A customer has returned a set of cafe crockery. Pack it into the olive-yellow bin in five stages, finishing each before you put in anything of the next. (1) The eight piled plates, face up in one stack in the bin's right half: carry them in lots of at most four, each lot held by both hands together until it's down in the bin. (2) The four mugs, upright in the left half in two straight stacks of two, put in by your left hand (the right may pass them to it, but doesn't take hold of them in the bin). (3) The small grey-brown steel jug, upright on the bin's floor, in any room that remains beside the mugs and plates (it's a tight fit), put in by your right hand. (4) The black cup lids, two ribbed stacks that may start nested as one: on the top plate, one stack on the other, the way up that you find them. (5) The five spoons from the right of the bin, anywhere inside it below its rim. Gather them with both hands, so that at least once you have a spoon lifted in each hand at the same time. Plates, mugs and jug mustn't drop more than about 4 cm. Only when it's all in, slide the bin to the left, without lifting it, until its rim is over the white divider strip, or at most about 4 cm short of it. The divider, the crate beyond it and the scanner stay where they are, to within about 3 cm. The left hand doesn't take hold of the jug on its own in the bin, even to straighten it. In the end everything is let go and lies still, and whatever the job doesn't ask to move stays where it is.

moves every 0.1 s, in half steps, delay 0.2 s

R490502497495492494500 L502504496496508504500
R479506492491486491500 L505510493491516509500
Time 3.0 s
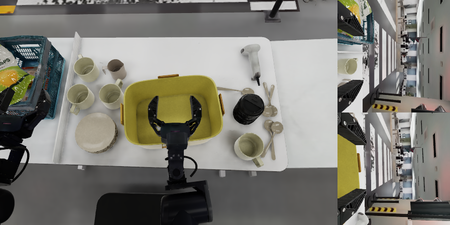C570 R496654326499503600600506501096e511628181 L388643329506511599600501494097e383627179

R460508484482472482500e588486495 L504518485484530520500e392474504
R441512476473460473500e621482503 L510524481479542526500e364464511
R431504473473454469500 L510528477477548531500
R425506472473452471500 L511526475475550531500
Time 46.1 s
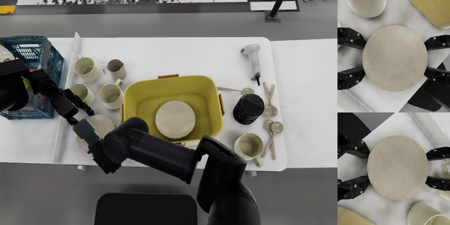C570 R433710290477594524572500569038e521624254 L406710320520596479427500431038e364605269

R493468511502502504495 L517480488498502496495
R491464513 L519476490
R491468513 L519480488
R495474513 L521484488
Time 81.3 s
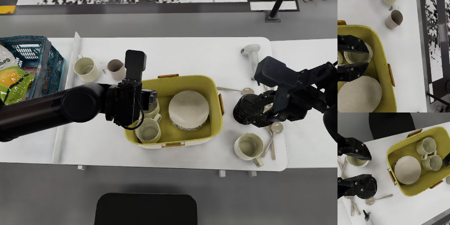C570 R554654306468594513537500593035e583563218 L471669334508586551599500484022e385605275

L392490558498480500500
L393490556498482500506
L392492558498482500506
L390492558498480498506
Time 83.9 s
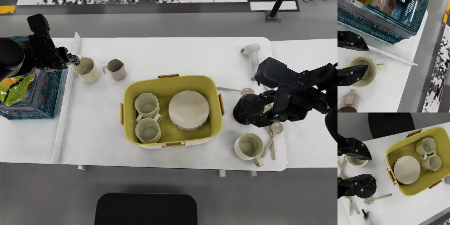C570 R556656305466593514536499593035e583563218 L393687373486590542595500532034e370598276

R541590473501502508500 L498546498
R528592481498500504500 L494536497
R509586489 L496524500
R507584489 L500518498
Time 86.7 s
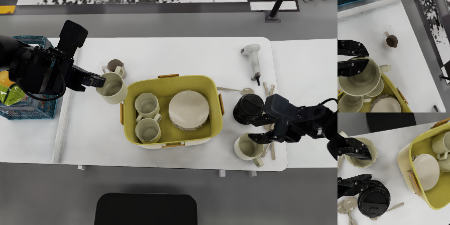C570 R563685301459590516536500593035e582569229 L444656333525590536582500443007e361594274

L595494427502550500494
L591496430502548500494
L565496449502534500494
L545496465500522500494
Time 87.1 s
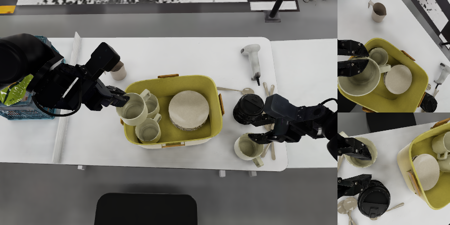C570 R563685301459590516536500593035e582569229 L463656317536590524556500417007e369594278

L519496488500510500494e509480513
L508496497e501482508
L498498504
hold
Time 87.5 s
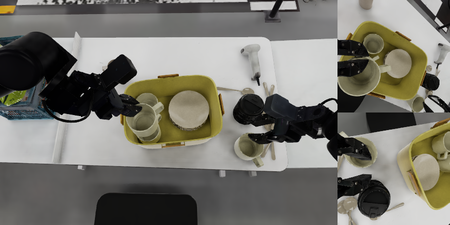C570 R563685301459590516536500593035e582569229 L469656313538590520548500412007e373593280

L502496502
L502496502
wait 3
R504510496 L500504500
R507520493 L500510500
R511536491498502498494 L500522498
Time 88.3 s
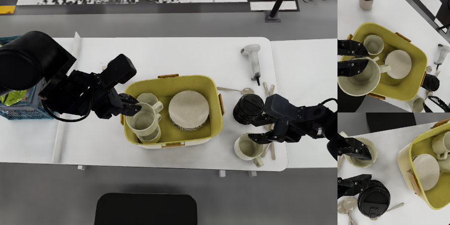C570 R563686301459590517536499593035e582569229 L469656313538590521547500412007e373593280

R509546491500502498494 L500534496
R505544493500500500495 L498540496e496502498
R505540493 L498540496e496502498
R506528497 L494540501
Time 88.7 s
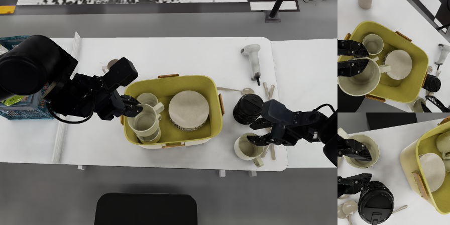C570 R564693300459590517537499593029e580572233 L470661313539590520547499412007e373594279

R506520495 L496540498
R506510499500500500472 L495542494
R502504500500500500472 L496542496
R502500500500500498482 L496540496
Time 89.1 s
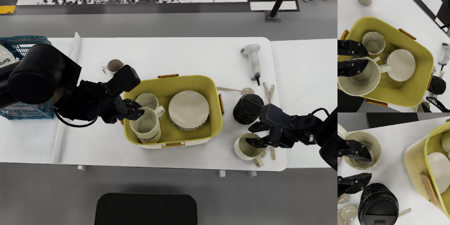C570 R564698300459590517537500593019e579574236 L469668313539590521547500412007e373596279

R502500500500500498495 L498540496
R502498500500500500495 L498536496
R502498500500500500495 L498532496
R502492500 L500528496
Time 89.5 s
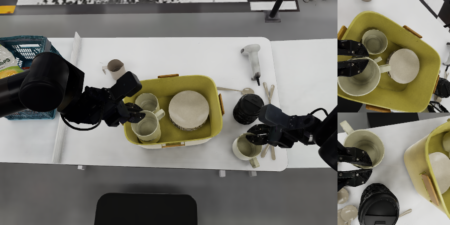C570 R564698300459590516537500593006e579574236 L469676313539590521547500412007e373598277

R502486500 L500526496
R500462504 L500520496
R499440506 L498514496
R497410510 L500508496500500502516
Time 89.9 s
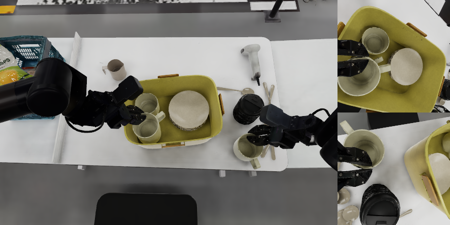C570 R565695298460590515537501593006e580572232 L469680313538590521548500412007e373599277

R495392511 L498508496500500502516
R494380517 L497508494498500500514
R494376517 L498506496498500500506
R480388518 L496498498
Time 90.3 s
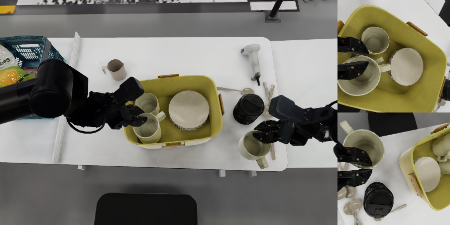C570 R565676297460591514537502593006e583566221 L469680313539590521547500412020e374600276

R468402520504496502495 L498488498
R430436524504490502495e500484500 L500462500
R407464532504490500495e501488524 L498442502502502500500
R380486525500486500495 L502420498502512504500
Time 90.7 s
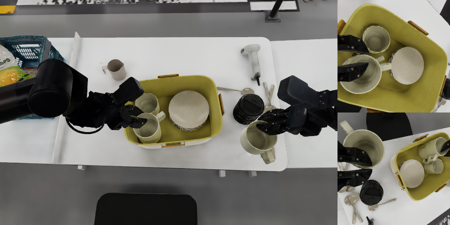C570 R559658301459590516536500593006e583564215 L469678312538590520548499412022e373598277

R374492528500484500495 L501406488499520506500e511454527
R370494528500484502495 L508392483499530508500e520428538
R372492530502484502495 L505388475499538512500
R374492530502484500495 L505392473501542514500
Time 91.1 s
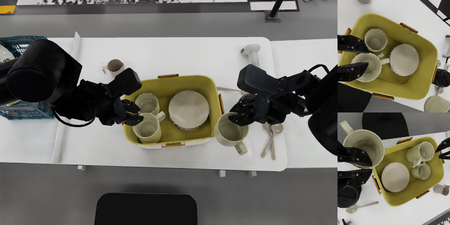C570 R534657306458590511527501596006e582564225 L469660308536592513535499406022e375589282

R374492530502486500495 L503398474500540514500
R372492530502486500495 L502424484501530510500e520402520
R374492530502484500495 L503446492503520506500e507414511
R374492530502484502495e453532591 L494480499503508506500
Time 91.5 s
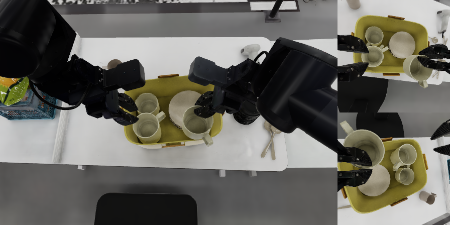C570 R509657312458590507518500598006e578567242 L470641301531595502508499400022e381573288

R377492531502486502495e445536588 L498494502
R380494529500488502495 Le494468501
R384494528500488500495 Le494458499
R418494525502492500495 L493500507
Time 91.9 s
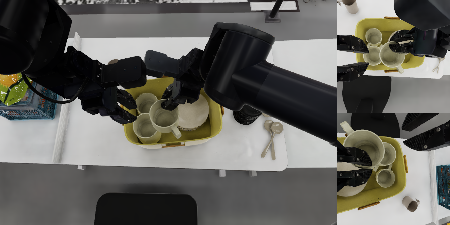C570 R483656317456590503507500600006e568572259 L470638301529596501504500400022e382564289

R444492518502494502495 L496500502
R477496513 Le496474498
R490496505 Le496472498
R500496504 L496500502
